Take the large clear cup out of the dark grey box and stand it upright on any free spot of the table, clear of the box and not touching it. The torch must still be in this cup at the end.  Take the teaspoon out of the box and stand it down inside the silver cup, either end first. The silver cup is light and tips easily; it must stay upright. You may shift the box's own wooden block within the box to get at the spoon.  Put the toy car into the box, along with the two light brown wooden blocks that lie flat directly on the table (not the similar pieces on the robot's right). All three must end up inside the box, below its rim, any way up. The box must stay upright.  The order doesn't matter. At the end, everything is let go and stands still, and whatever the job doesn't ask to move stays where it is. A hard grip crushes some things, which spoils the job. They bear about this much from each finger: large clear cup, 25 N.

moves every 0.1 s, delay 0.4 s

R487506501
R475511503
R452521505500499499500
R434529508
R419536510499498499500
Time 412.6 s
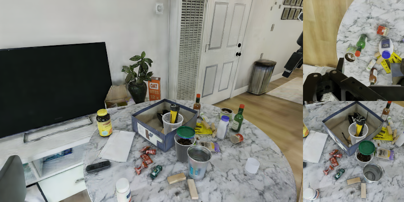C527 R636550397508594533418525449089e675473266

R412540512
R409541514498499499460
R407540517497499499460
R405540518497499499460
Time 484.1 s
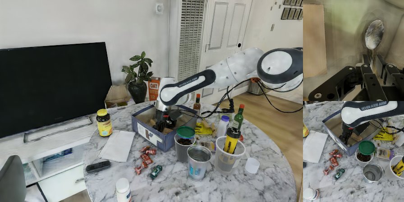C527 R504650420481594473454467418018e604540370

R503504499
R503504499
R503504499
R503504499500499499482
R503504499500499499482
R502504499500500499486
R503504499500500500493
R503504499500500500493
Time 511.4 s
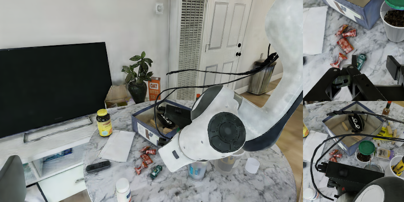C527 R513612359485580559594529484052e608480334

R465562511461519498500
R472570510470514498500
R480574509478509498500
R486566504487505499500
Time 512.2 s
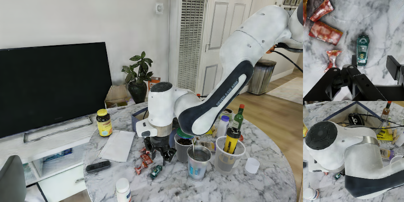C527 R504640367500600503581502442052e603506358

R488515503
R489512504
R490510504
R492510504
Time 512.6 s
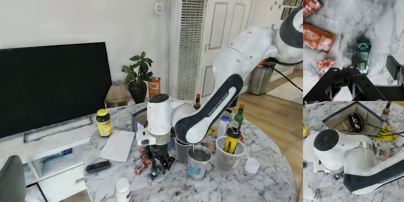C527 R504649366501600499580499440052e600514361

R493511504
R493510502
R495508501
R496504500
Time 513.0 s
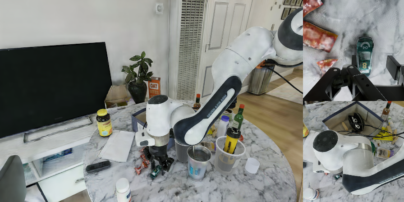C527 R503649366500600500580500441052e599516361

R498501501
R500498501
R501498501
R502498500
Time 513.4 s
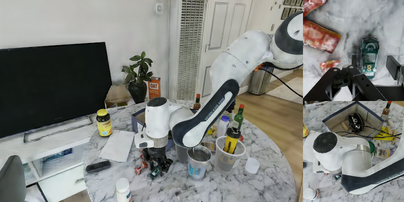C527 R502652366500600500581500442052e598518361

R502498500
R502498500
R502498500
R502498500
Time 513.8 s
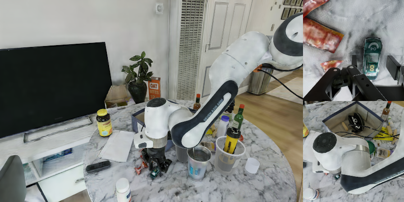C527 R501652367499600500581500442052e598519361

R502498500
R502498500
R502498500500500499460
R502498500500500499460
R502498500500500499460
R502498500500500499461
R502498500500500499471
R502499499500500499474
R502487499500500499474
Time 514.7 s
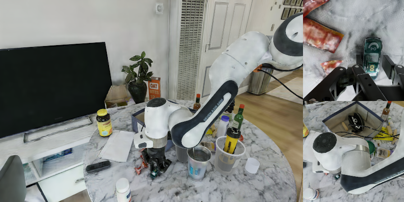C527 R501652367499600500581500442028e598518361

R502475500500500499474
R502453500
R502435499499501499490
R505421505
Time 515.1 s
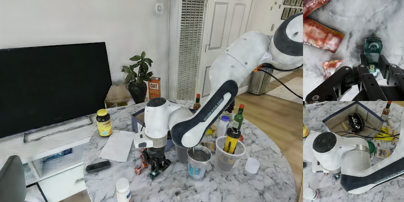C527 R501652367499600500581501442026e598517361

R508413511499502499490
R512416525499503499490
R515422537499504499490
R518437553499505499490
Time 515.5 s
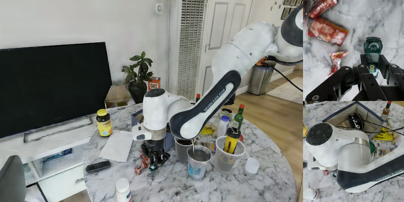C527 R499634369499600500581501441026e603508359

R518451564498506500490
R517467574498507500490
R513479579497507501490
R510497581497507501490
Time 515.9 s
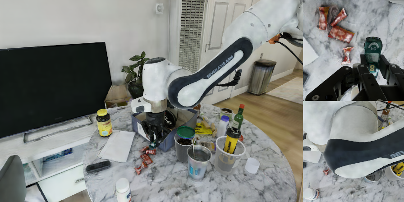C527 R503610381500600502578501438026e610497358

R507511582497507501490
R501539570496506501490
R496562559496505502490
R490584537495504502490
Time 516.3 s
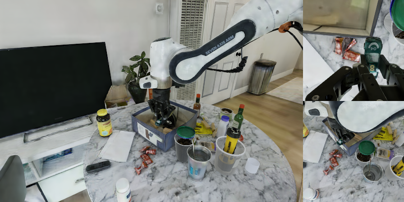C527 R510602405501600503574501433026e614497361

R485596521496502502490
R480596510498501502490
R479591505
R480574505
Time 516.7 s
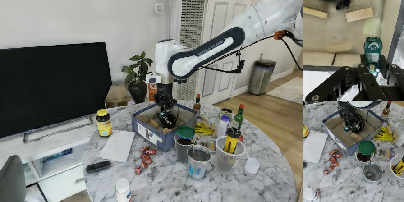C527 R515612421502600501571500429026e613506366

R483560507501501503490
R486544510502501503490
R489534511502501503490
R491523511
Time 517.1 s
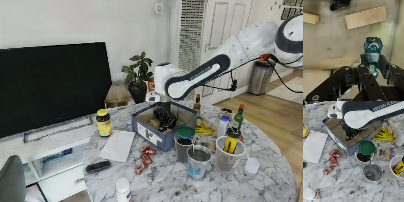C527 R513638420502600498570497429026e607521369

R491516509
R492512508
R492510507
R493511506
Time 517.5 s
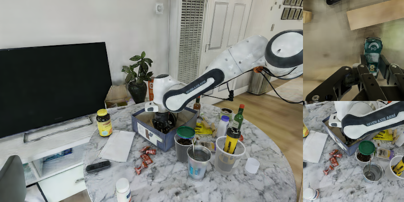C527 R511647421501600498570498429026e604528369

R494511506
R495511505501500501516
R496509504501500501516
R497505502500500500516
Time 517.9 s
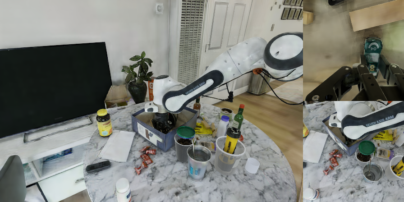C527 R510647421501600499570498428026e604530369

R498501501500500500509
hold
R501497500
R502498499
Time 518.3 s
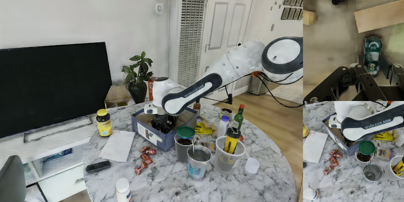C527 R509651422500600499570500428042e603533369

R503498498
R503499498
R503499498
R503499498
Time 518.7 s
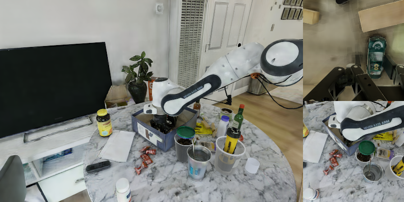C527 R508650423499600500570501428042e603534369

R503499498
R502499498
R502498498
R501498499
R501498499
R501486499
R501474499
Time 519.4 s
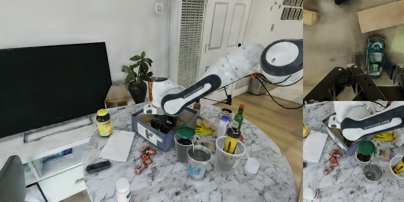C527 R509650423500600500570500428042e603533369

R502454497
R504438495
R509423491
R514415488
R519419484
R523427481
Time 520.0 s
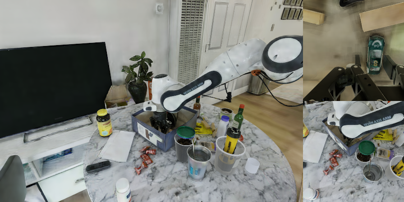C527 R508639424500600501570501429042e604526368

R524445480
R524460481
R518478485
R513491489
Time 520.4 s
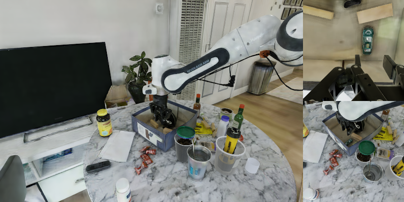C527 R510615422499600500570501429042e609511366

R508498491
R504501493
R501500495
R500498496
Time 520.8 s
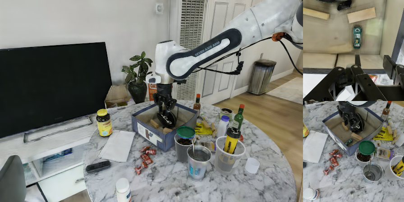C527 R514607420501600501570500429042e613503365

R499497498
R499497499
R498498500
hold
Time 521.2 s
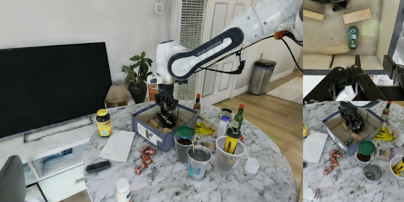C527 R515608418501600499570499429042e614501364

R498501500
R499502500
hold
hold
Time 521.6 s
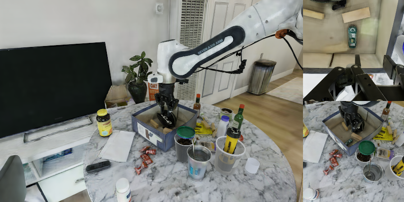C527 R515607418500600499570499429042e614501364

hold
hold
hold
hold
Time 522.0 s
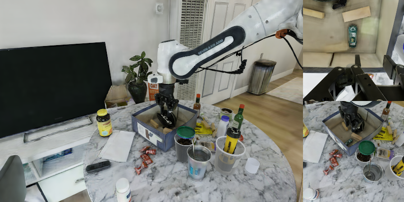C527 R515608418500600499570500429042e615500364

hold
hold
hold
hold
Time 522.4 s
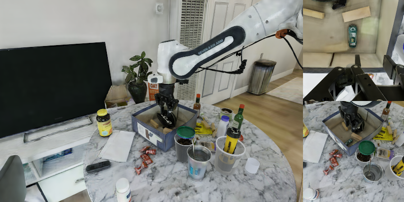C527 R515608418500600499570500428042e615500364

hold
hold
hold
hold
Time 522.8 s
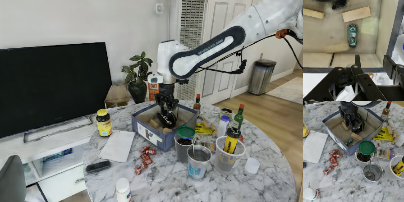C527 R515608418500600499570500428042e615500364

done
